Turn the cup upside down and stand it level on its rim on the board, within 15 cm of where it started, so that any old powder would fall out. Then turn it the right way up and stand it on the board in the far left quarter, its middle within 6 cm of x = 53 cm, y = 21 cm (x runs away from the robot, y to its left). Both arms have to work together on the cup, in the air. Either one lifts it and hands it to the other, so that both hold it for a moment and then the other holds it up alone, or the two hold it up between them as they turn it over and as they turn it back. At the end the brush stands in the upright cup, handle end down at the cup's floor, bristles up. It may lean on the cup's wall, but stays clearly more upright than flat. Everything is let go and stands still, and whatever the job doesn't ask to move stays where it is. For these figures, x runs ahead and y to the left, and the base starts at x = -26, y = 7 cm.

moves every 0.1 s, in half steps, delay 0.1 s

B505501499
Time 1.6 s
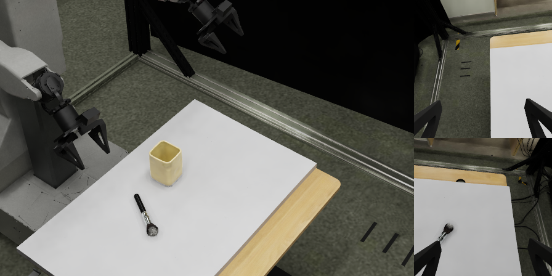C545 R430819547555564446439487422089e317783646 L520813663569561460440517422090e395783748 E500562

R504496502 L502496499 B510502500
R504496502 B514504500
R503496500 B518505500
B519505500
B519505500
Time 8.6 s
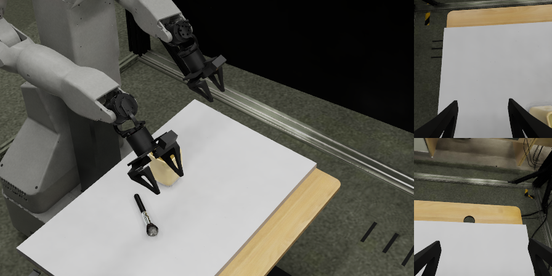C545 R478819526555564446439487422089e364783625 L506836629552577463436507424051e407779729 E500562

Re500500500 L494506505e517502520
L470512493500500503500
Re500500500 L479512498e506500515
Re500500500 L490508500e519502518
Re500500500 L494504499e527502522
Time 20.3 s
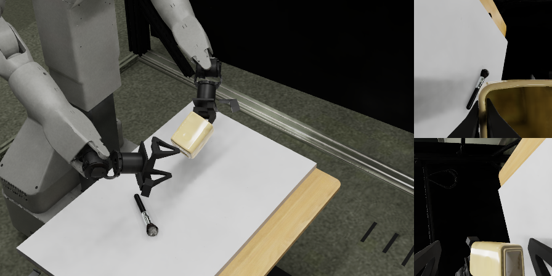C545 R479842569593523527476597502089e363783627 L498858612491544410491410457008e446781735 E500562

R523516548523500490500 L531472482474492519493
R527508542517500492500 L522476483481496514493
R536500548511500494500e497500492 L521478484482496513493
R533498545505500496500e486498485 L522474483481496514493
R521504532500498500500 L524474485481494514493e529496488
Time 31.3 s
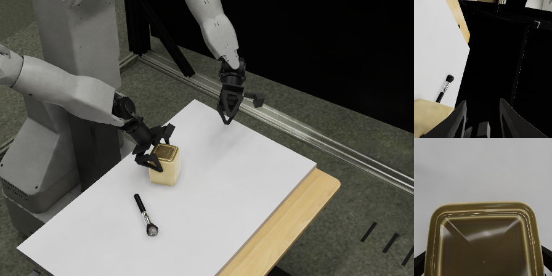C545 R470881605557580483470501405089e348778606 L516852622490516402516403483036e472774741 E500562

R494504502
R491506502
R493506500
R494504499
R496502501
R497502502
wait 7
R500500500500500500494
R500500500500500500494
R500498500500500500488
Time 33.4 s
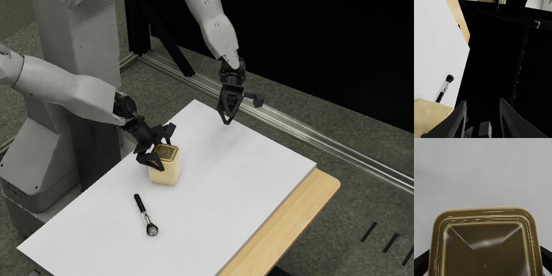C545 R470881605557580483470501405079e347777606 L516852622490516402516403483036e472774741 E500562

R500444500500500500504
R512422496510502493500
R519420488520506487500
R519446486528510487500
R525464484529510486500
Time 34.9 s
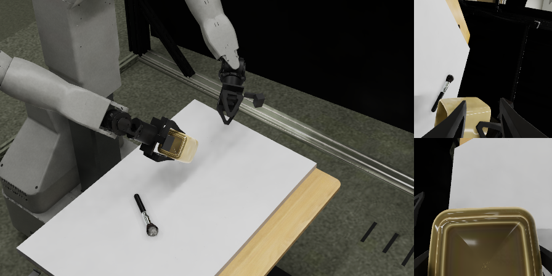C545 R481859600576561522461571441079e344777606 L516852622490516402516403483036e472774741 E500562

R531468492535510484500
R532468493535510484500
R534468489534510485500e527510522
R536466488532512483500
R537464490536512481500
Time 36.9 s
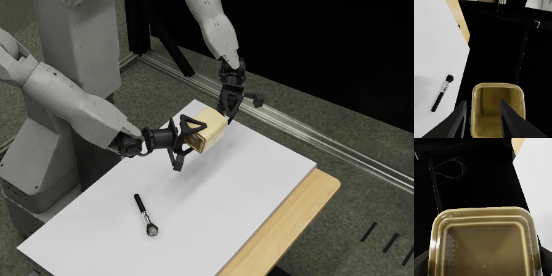C545 R498847601594517530478597513079e360782616 L516852622490516402516403483036e472774741 E500562

R511480494
R511482494
R511482494
R511482494
R509484496
R508488497
R504494499
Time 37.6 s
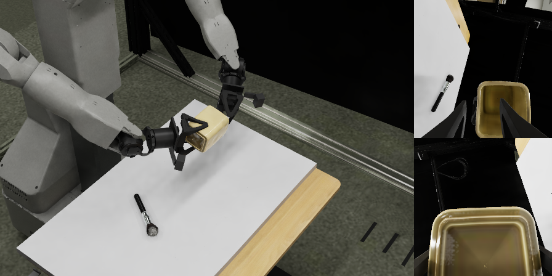C545 R500845600594515530480597514079e360782616 L516852622490516402516403483036e472774741 E500562

hold
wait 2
L486504481498502497500
L470510463495502494500
L477508470496500495500
L471500464
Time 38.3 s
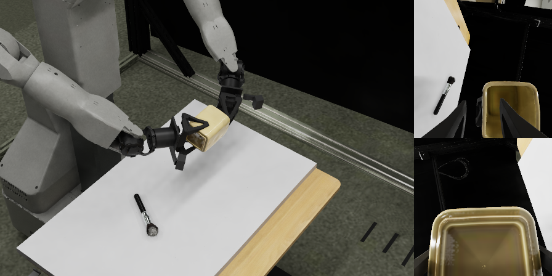C545 R500845600594515530481597514079e361782616 L513854619491514401513402485036e471775739 E500562

L474500469
L476502471499502498500
L480502477
L486502481
L487500482
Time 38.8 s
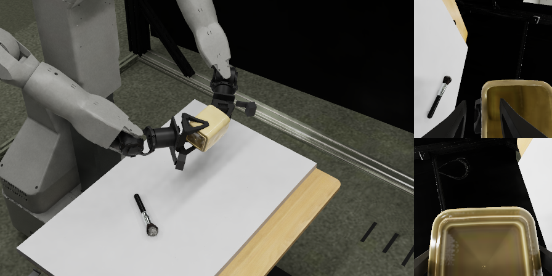C545 R500845600594515530481597514079e361782616 L509853613490513401513402486036e469776735 E500562

L488500484
L488502487
L489500486
L486502485
L489500486
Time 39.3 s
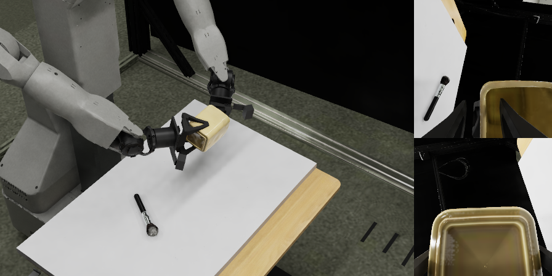C545 R500845600594515530481597514079e361782616 L507853610491513401513402486036e468777733 E500562

L493500490500500500464
L498500497500500500464
L499500498500500500480
L497502500502500499493
L497504500502500499493
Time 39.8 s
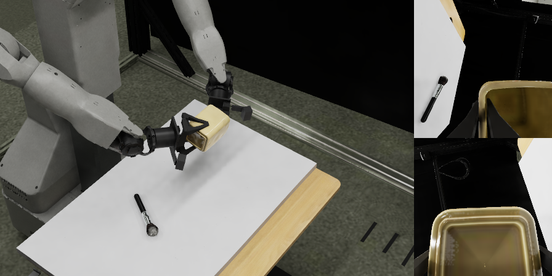C545 R500845600595514529481597514079e361782616 L506853608491512401513402487008e468777732 E500562

L498506501502500499493
L498504501
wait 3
R500500500500500500514
R500500500500500500512
R500500500500500500508
L502494499
L502496499
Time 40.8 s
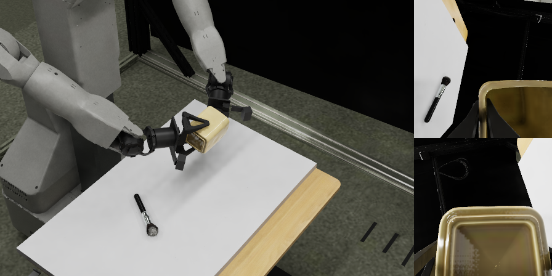C545 R500845600594515529481597514090e360782616 L506854608491514401511402485008e468777732 E500562

hold
R482500476 L517498522
R464500452 L534498545
R451502434 L540502540510502493493
R442510419498504504500 L550510533520500483493
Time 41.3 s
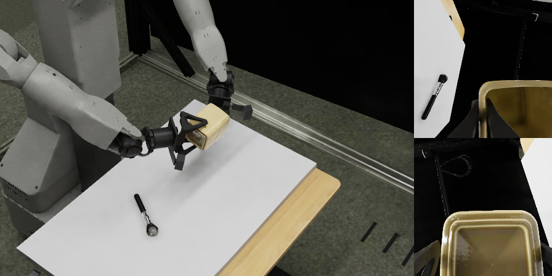C545 R496844596594513531482597515090e358781614 L508853612489513401512402486008e469776734 E500562

R449510428 L542510523521500482493
R447528452491496522500 L531492502516502481493
R444538462485492534500e454482459 L527484480519504476493
R447536472483492538500e454480459 L527480470521504474493
R444542472480492540500 L533476470521504474493
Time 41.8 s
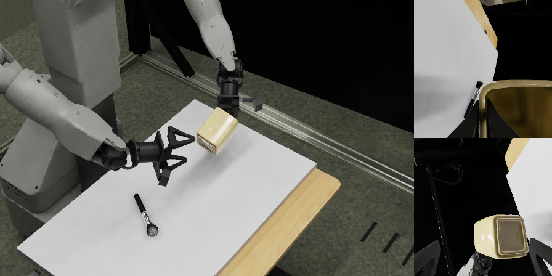C545 R487845582591529531468594507090e351778605 L515860616493542410491409459008e474774739 E500562

R447544472480494540500 L535480474520504473493e512496493
R450540477482494539500 L535484476521506472493e512498489
R453540478482494539500 L535488476522504473493
R454538479483494538500 L527486472522504476493
R455538476483494540494e489486468 L530480467521504474493
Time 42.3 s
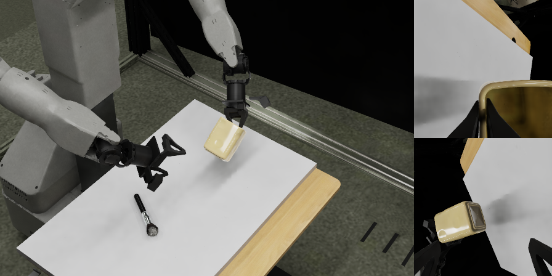C545 R477853576574560529439579491090e346775599 L523862614502565424469428437008e477773737 E500562

R454536472482494539494e494486465 L533480468522504473493
R452534466480494540488 L533482468522504473493
R458530461480496537491 L531482464520506473493
R462530469480494537489 L531484464520506473493
R457532472482492539494 L532484466522504473493
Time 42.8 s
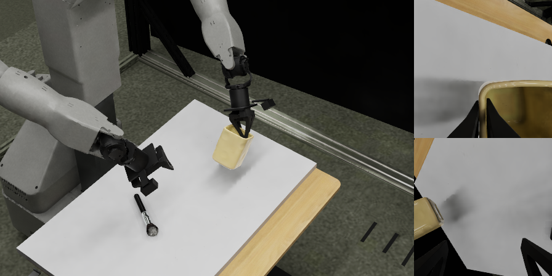C545 R467861571549585521418553477072e347773594 L529863611516580443451456424008e481772731 E500562

R457532472482494539490 L534486469524504472493e504502452
R456530468480494537494 L533486468522504473493e502504449
R458548467480494537491e529496478 L526490468524504475493
R457564470482494539494e540500480 L524492469524504475493
R468546474486498525500 L520488473514502485493
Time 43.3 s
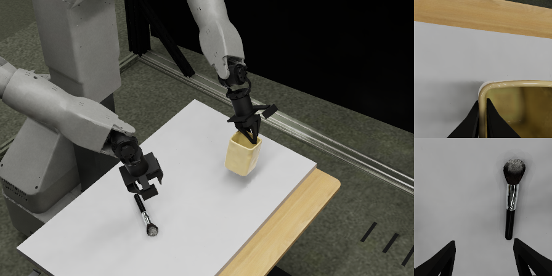C545 R458871566519598510409521465056e353773591 L536865609535586464442490419008e482772721 E500562

R482546479493500510494 L520498473510502487493
R487558490498500507494 L524512479512504483493
R480562490496500511500 L525514486514502482493
R484536499498500507500 L511516484504500492493
R489512498 L507516480
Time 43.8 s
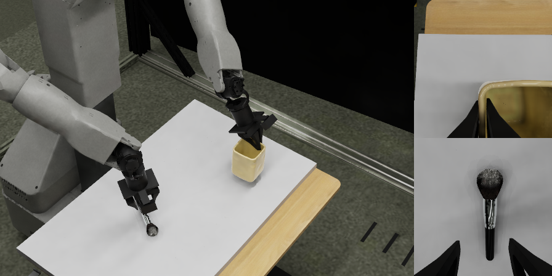C545 R456881564514599507408516465050e359774590 L539870607543586473440505420008e482772712 E500562

R490506493 L508518484
R487506492 L509514488
R487506492e498494487 L506508488
R485506494e498494487 L506504485
R488502491 L505498484
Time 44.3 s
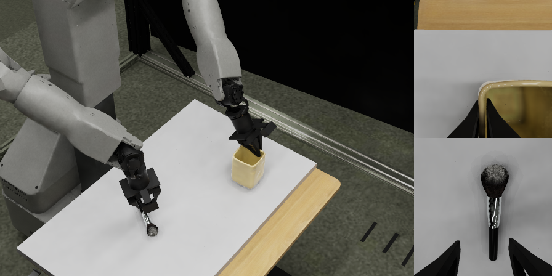C545 R457881565514599508408516465050e360774590 L539876607543586472440504420008e481772707 E500562

R492502493 L505500486
R493504498 L503506490
R496504501 L503508490
L499508496
L497506500
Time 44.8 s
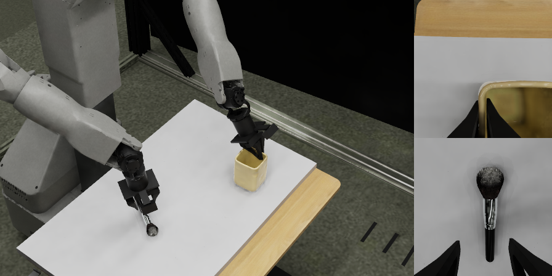C545 R456881563513599507407515465050e359774589 L541876604544585470441503420008e481772705 E500562

hold
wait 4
L500500500503500500529
L500500500503500500529
L499500498500500500523
L500496497499500498505
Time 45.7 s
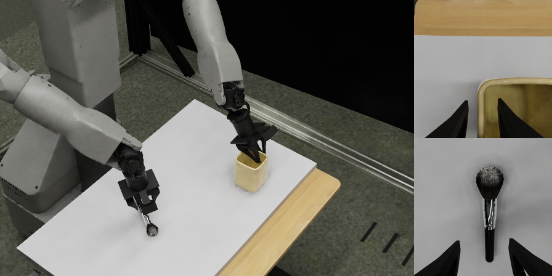C545 R456881564513599506408515465050e360774589 L540877604544585471440504420035e481772705 E500562

L500498500
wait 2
R499522486 L490474507
R501544472 L478452514
R504558475 L466446528
R513556490 L470452547498500501500
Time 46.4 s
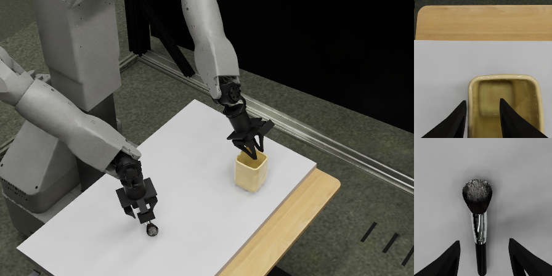C545 R454889557512599505407513466050e364774589 L536867603545584469440503420036e481773712 E500562

R519544508 L475468546
R516526511 L484480559496504501500
R511514504 L493482570492506499500
R508512504 L492482576490506497500e494492599
R503508500 L499488588492504496500e491488599
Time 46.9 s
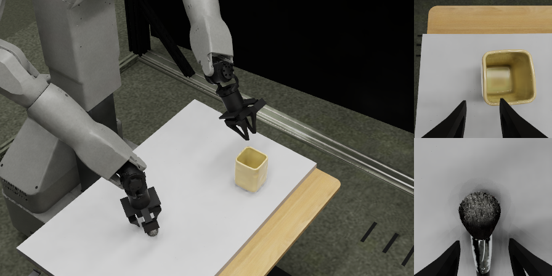C545 R457896559513599506407514465050e372775590 L533859616544581463437499422036e481771732 E500562

R504504502 L493492588490506497500
R504500502 L487490582489508498500
R504498502 L494486582490506497500
R504498502 L495484584490506497500
R504500502 L497482580489506496500
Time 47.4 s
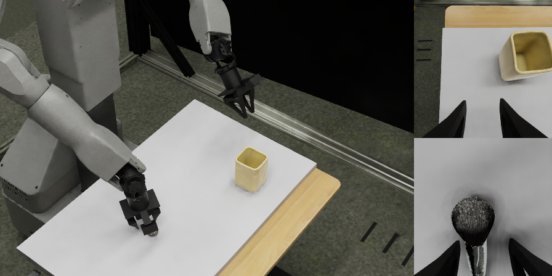C545 R456897559512599506407514466050e372775590 L532855635544576452433492426036e481766754 E500562

L495484581489506496500
L492486583490506497500
L492484583492506496500
L494484582492506496500e489458573
L495484581490506497500e487456570
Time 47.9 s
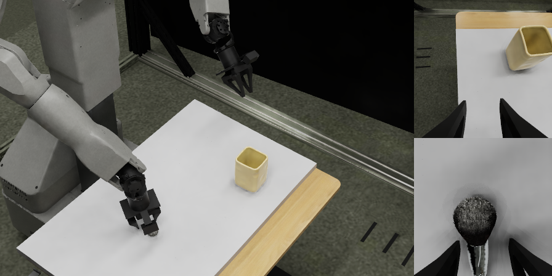C545 R456897559513599506407514465050e372775590 L531849652545568442429487431036e481756773 E500562

L488486581490506497500
L485488584492506499500
L489486583492506499500
L494484579490506497500
L497482580490506497500
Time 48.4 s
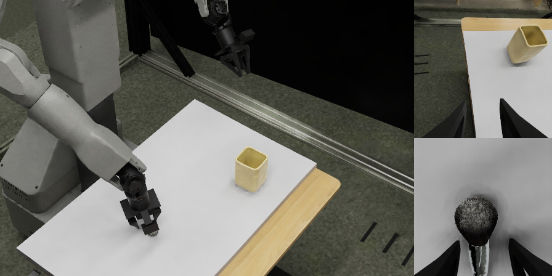C545 R456897559513599506407514465050e372775590 L530844670543560433425482436036e481744787 E500562

L493486575490504497500
L492490566493504498500
L492492553494504499500
L496496531
L498496524
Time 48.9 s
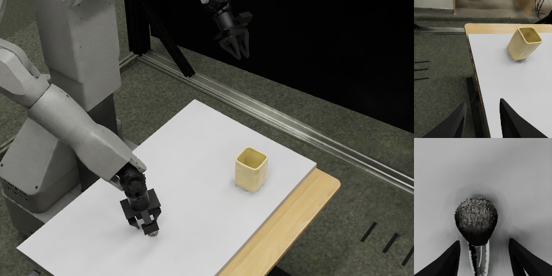C545 R456897559513599506407514465050e372775590 L529841684542554427422480440036e481734795 E500562

L497494522497502500500
L495494524
L498496527497502500500
L498496521e493490510
L499498518
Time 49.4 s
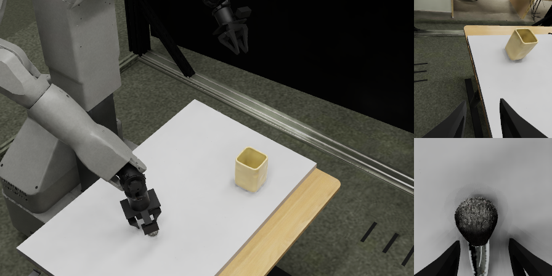C545 R456897559513599506407514465050e372775590 L529839687541551425421478442036e482731797 E500562

L496502521498500501500
L492500519
L496502518
L498502511
hold
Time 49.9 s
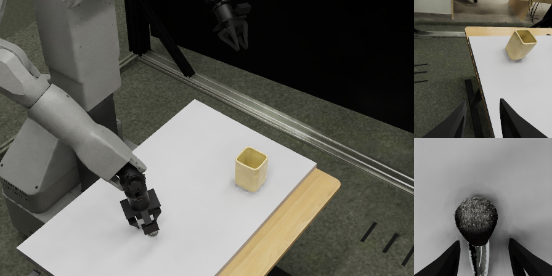C545 R456897559513599506407514465050e372775590 L528838690541551424421478442036e481730799 E500562

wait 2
R500500500500500500494
R498500501500500500494
R500500500500500500488
R498500501498500501488
R498500501498500501488
